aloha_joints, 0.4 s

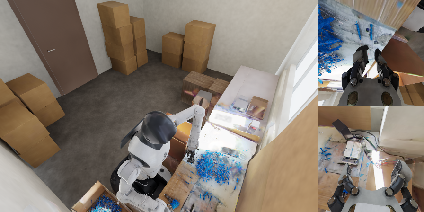R joints -89 -73 91 -126 -73 1 63, 463 -249 195, 82 12 -57, 14 -99 0, 120. L joints -31 -32 80 -119 29 -2 -30, 219 354 32, -1 0 -100, -94 -35 1, 17. Camera 426 -495 1540, -41 59 -69, 82 58 0
[-0.535, -0.566, 1.402, -2.085, 0.513, -0.030, -0.531, 0.14, -1.549, -1.279, 1.594, -2.201, -1.276, 0.024, 1.095, 1.00]

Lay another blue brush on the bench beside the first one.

[-0.923, -0.458, 1.595, -2.230, 0.499, -0.157, -0.654, 0.15, -1.549, -1.279, 1.594, -2.201, -1.276, 0.024, 1.095, 1.00]
